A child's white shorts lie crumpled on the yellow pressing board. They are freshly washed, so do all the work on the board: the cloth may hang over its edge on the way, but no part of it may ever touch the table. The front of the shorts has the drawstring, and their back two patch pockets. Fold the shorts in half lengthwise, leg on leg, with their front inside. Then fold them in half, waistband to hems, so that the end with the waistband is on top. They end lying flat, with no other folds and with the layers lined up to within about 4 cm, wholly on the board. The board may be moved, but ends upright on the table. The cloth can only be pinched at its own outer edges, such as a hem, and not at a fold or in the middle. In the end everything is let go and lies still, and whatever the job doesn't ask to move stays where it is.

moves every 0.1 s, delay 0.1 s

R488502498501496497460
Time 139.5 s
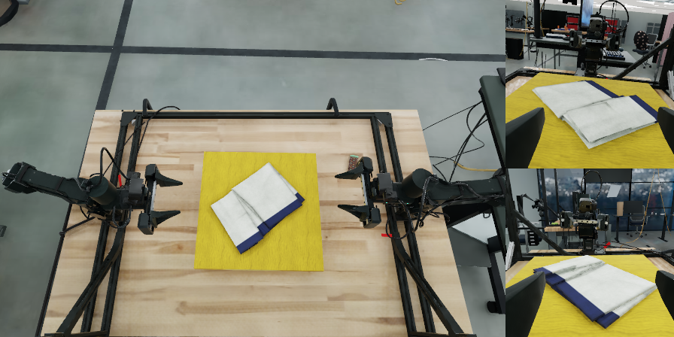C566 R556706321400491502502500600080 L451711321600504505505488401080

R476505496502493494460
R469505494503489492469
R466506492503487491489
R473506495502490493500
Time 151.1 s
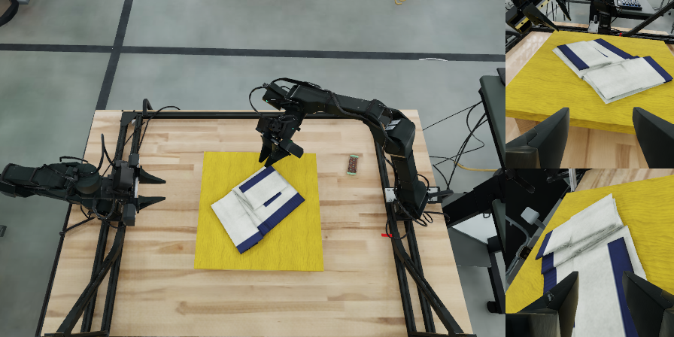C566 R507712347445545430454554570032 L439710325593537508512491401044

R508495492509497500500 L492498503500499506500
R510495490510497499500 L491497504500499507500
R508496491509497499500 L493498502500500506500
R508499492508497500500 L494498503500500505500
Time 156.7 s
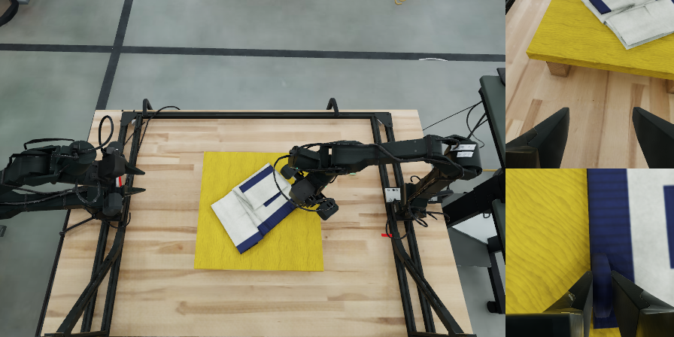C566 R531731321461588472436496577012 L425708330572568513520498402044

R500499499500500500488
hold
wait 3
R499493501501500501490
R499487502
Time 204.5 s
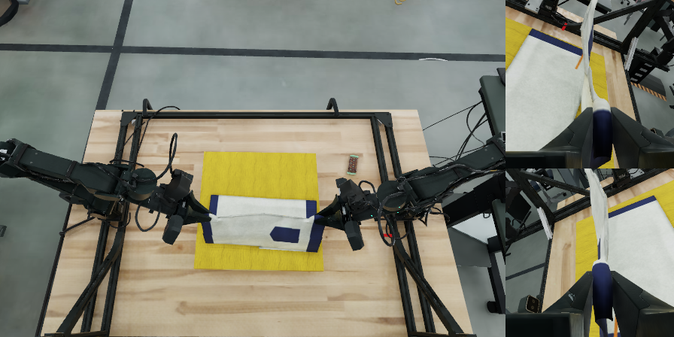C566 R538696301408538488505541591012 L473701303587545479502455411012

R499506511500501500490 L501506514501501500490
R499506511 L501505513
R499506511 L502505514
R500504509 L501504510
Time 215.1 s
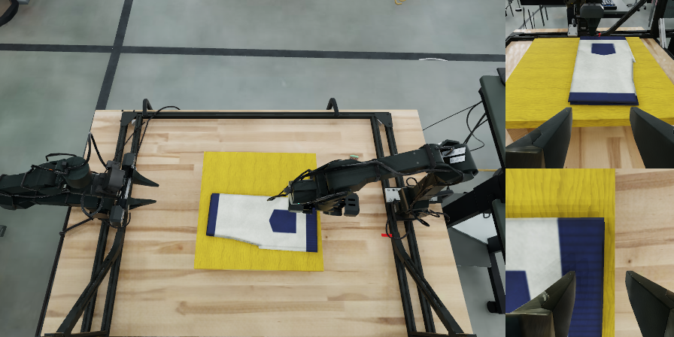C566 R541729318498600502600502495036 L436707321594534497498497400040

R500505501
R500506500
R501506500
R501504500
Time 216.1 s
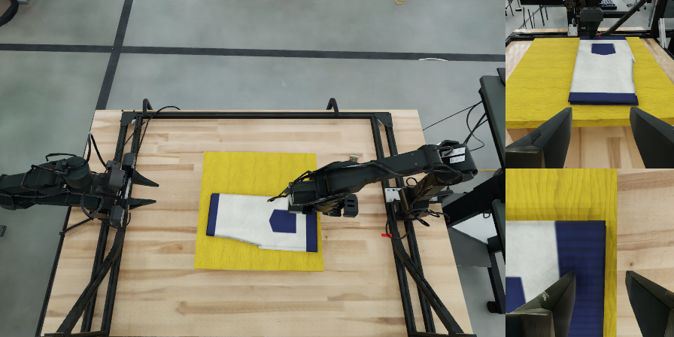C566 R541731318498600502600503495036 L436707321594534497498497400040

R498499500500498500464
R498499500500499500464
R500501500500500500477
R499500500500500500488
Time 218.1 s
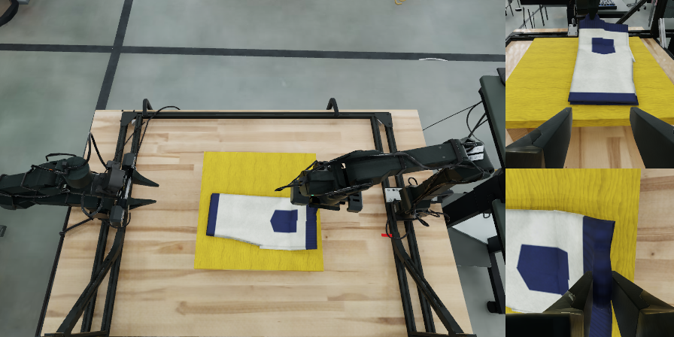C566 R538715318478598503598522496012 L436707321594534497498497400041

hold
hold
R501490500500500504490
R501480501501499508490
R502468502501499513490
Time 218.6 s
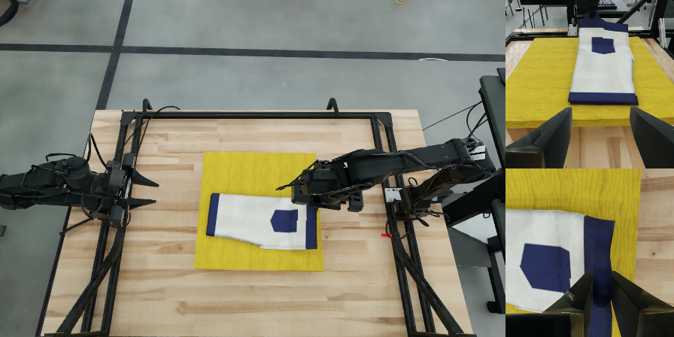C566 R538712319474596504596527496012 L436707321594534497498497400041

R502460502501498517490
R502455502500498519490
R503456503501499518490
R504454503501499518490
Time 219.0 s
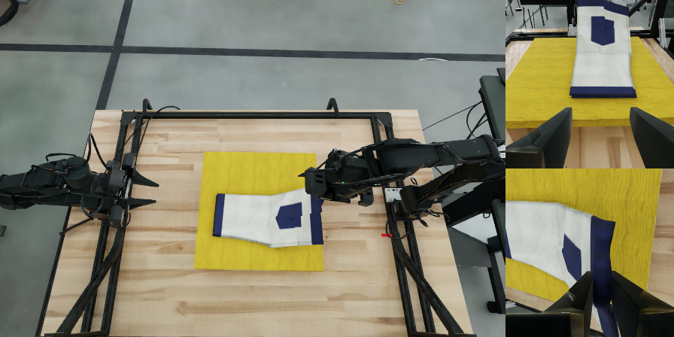C566 R540695320452587504587549498012 L436707321594534497498497400041

R504452503501499518490
R504448503500499519490
R505446503500500519490
R505446503500500518490
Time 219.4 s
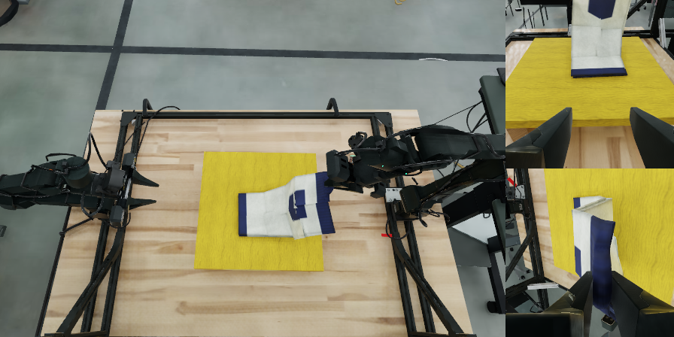C566 R542675321431572504572569499012 L436707321594534497498497400041

R505446503501500517490
R505445503501500518490
R505445503500500518490
R504467502500500511490
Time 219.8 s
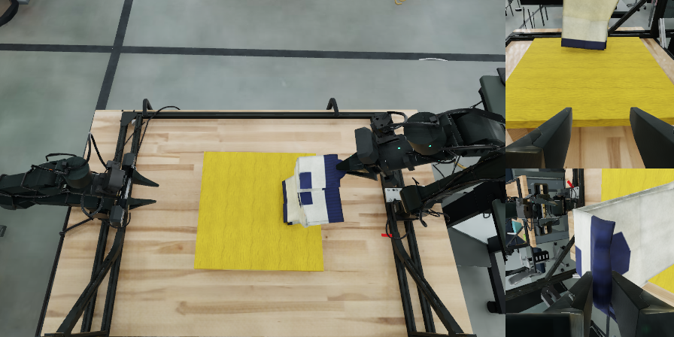C566 R544656321417556504556583500012 L436707321594534497498497400041

R502489501500500504490
hold
hold
hold
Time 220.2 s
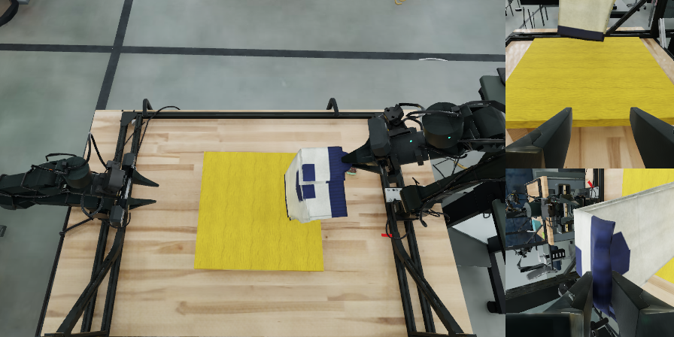C566 R545651322413550504550587500012 L436707321594534497498497400041

hold
hold
hold
hold
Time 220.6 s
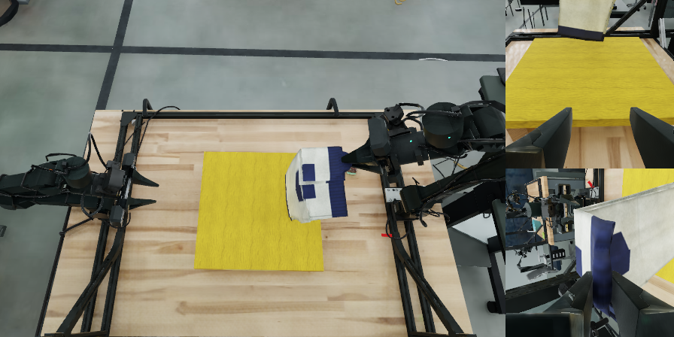C566 R545651322413550504550587500012 L436707321594534497498497400041

hold
hold
hold
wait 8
R491509501500500499490
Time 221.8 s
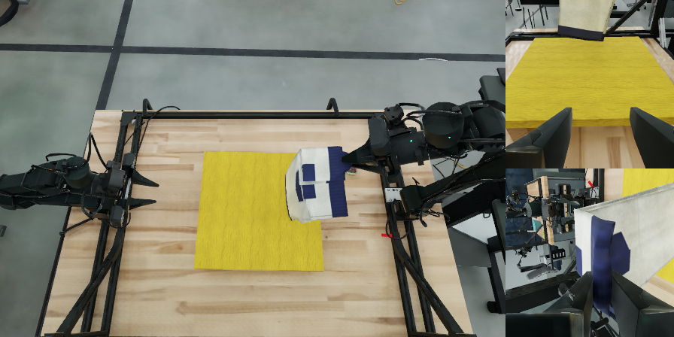C566 R545651322413550504550587500012 L436707321594534497498497400041

R483518501500500498490
R475523501500500496490
R471523500500500495490
R470523500500500494490
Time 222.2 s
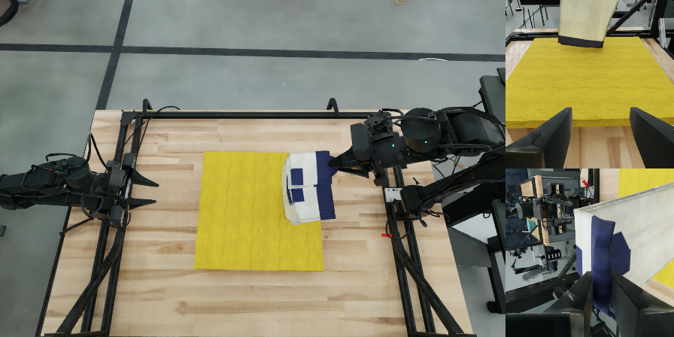C566 R537658322416554504554584500012 L436707321594534497498497400041

R470522500500500494490
R469521500500500494490
R469520500500500493490
R469519501500500493490
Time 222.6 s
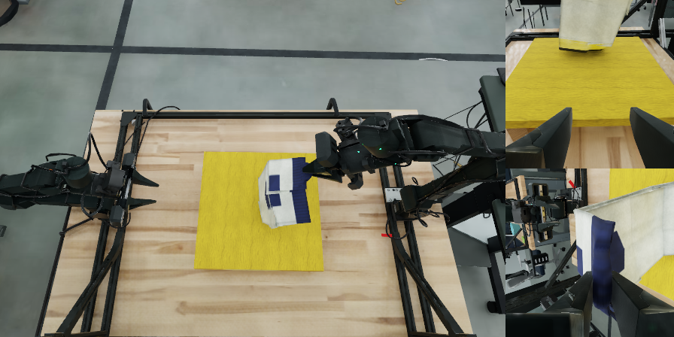C566 R524667322421561504561579500012 L436707321594534497498497400041

R469520501500500493490
R469520501500500494490
R471522500500500494490
R472524500500500494490
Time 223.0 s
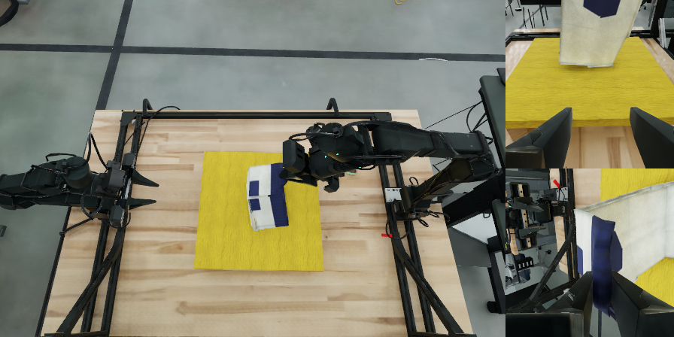C566 R513674323426567504567574499012 L436707321594534497498497400041

R473524500500500494490
R474526500500500493490
R474527500500499494490
R475527500500499494490
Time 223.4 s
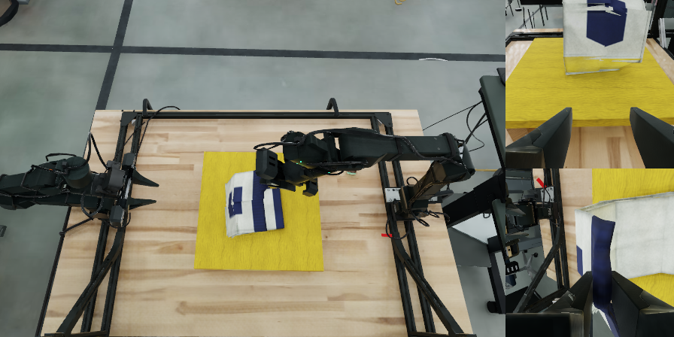C566 R501686323433574504574567499012 L436707321594534497498497400041

R488528503500500490490
R501528504499500485490
R519525506499500482490
R529520507500500482490
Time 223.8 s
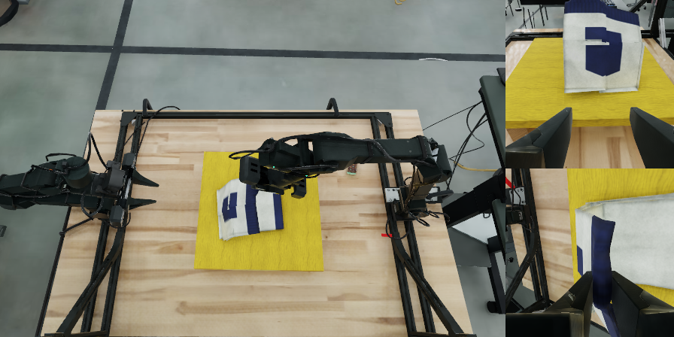C566 R500697325447585503585553499012 L436707321594534497498497400041

R521511503500500489490
R518515501500500491490
R521524500500500489490
R524527501500500487490
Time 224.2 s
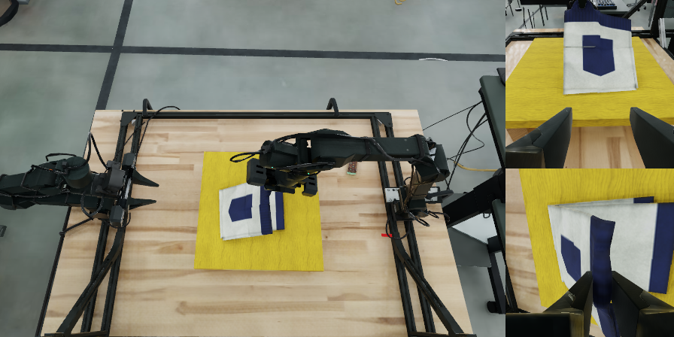C566 R508704326462592503592538499012 L436707321594534497498497400041

R523528500500500487490
R521530500500500487490
R520530499499500487490
R509532499499500488490
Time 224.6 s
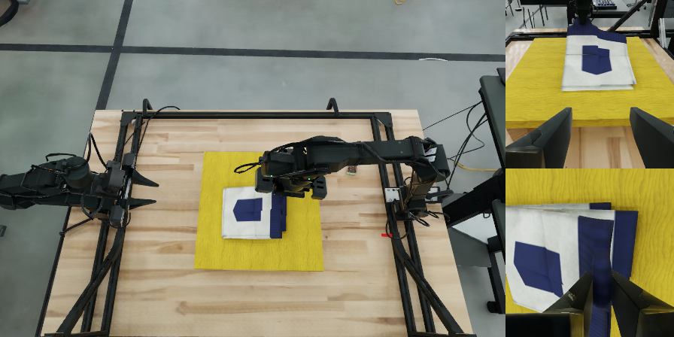C566 R516713326476597503597524499012 L436707321594534497498497400041

R500530500500500489490
R497527500500500490490
R498521500500500492490
R499514500500500495490
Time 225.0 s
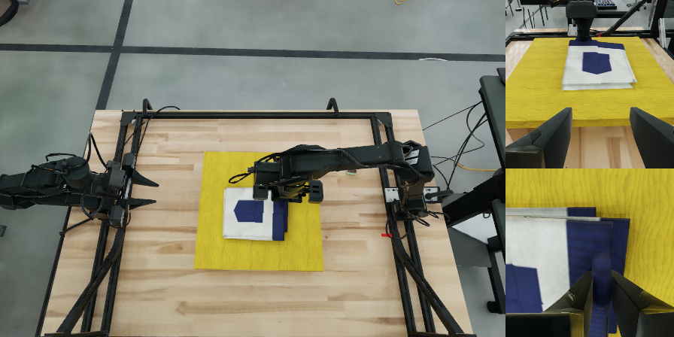C566 R516726325492600502600508499012 L436707321594534497498497400041

R499506499
R499502500
R495501500
R492501500
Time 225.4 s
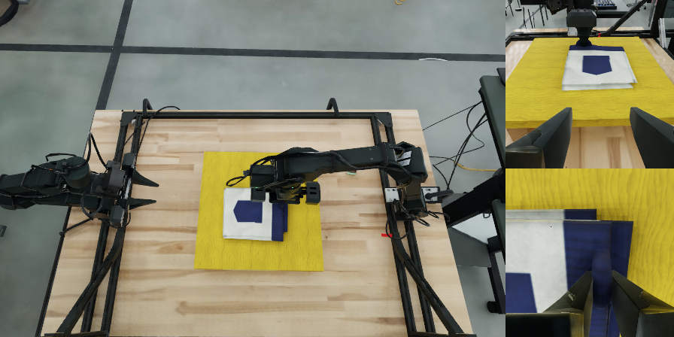C566 R515727325494600502600507498012 L436707321594534497498497400041

R491501500
R492501499
R493501499
R496500500
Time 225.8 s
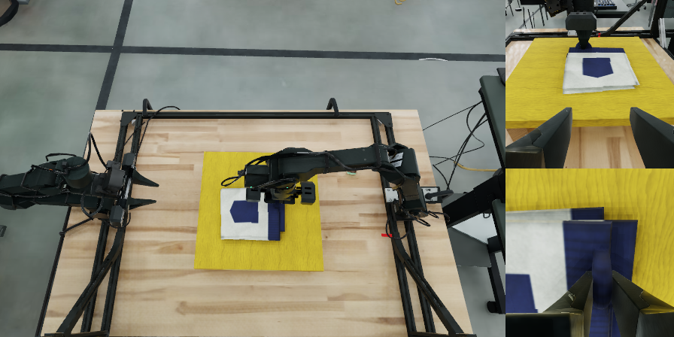C566 R512728326494600502600507498012 L436707321594534497498497400041

R497501500
R496501499
R495501499
R495501500
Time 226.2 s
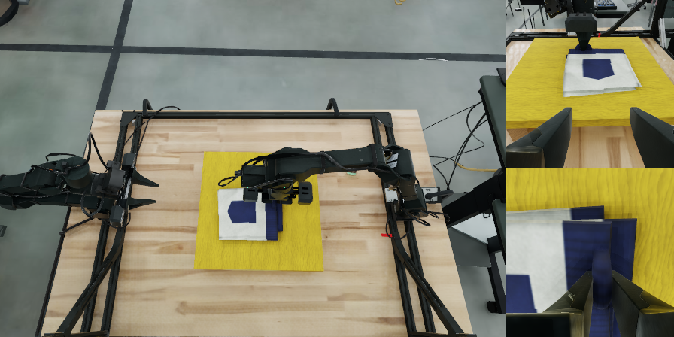C566 R510728326494600502600506498012 L436707321594534497498497400041

R497500500
hold
hold
hold
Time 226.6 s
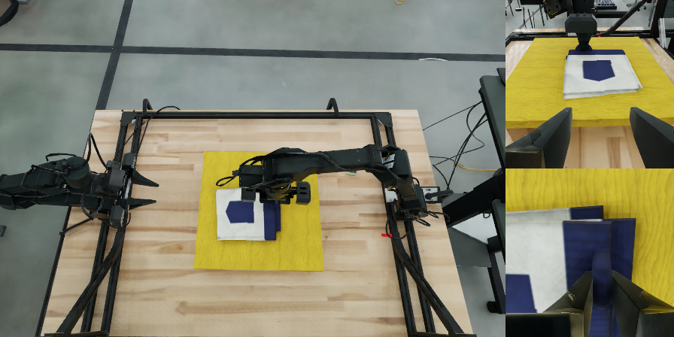C566 R509728326494600502600506498012 L436707321594534497498497400041

hold
R501500499500499500520
R501501500500500500520
R500501501500500500517
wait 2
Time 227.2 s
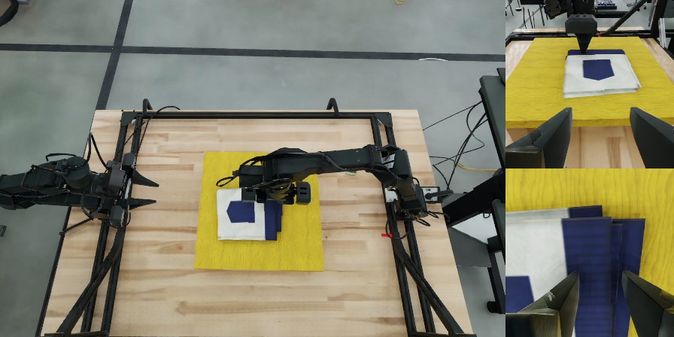C566 R509728326494600502600506499031 L436707321594534497498497400041

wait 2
R500498499
R500496499
R500489500500500504500
R502484501500500507500
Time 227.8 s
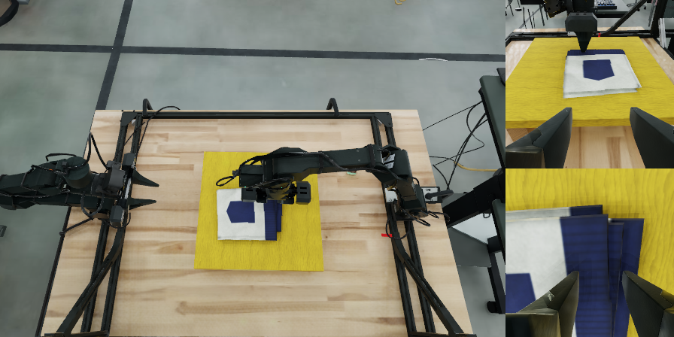C566 R509727326493600502600507499031 L436707321594534497498497400041

R508471501500500512500
R513459500500500515500
R521456500500500516500
R525458500500500515500
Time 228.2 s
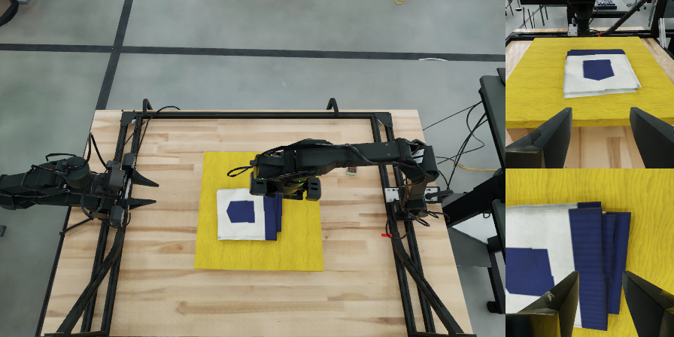C566 R513714326476597502597524499031 L436707321594534497498497400041

R529460500501500514500
R532462499501500513500
R534464499500501513500
R536466500500500512500
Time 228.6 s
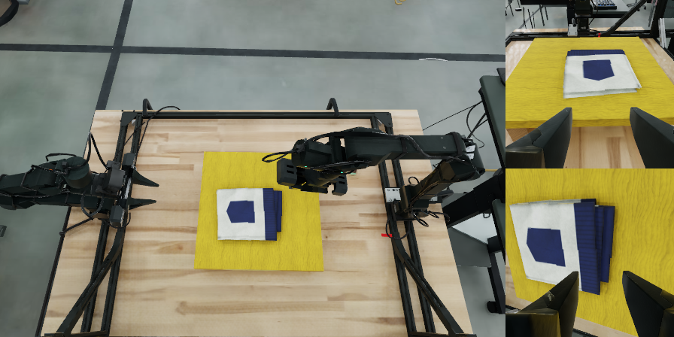C566 R528695325456590503590544500031 L436707321594534497498497400041

R522480501500500506500
R507493500
hold
hold
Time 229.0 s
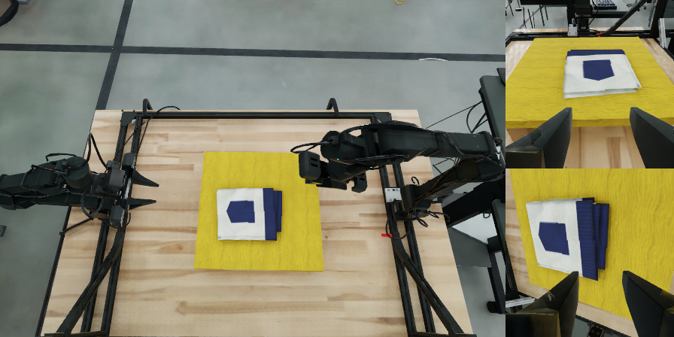C566 R533690325451587503587549499031 L436707321594534497498497400041

hold
hold
hold
hold
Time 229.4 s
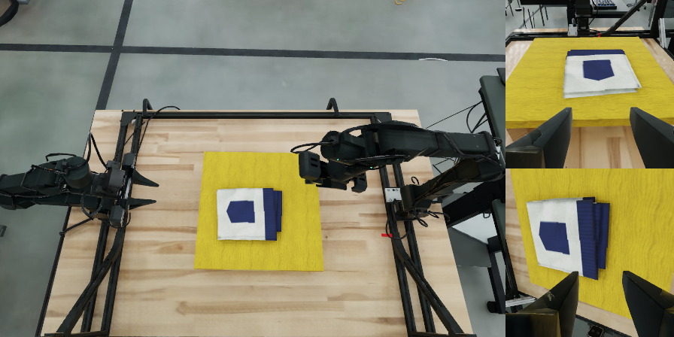C566 R533690325451587503587549499031 L436707321594534497498497400041

hold
hold
hold
hold
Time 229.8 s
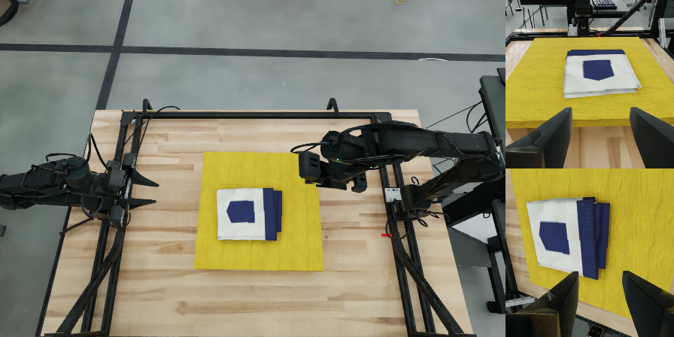C566 R533690325451587503587549499031 L436707321594534497498497400041

hold
hold
hold
hold
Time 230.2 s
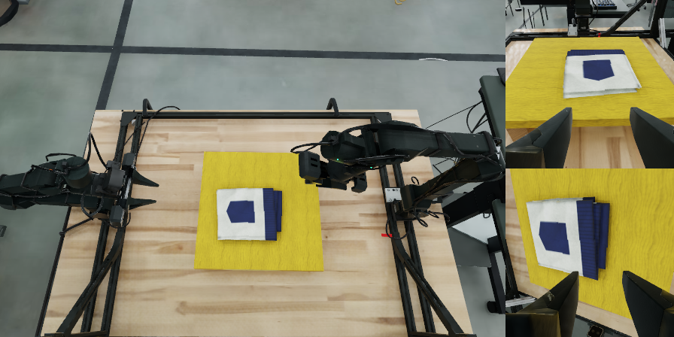C566 R533690325451587503587549499031 L436707321594534497498497400041

done
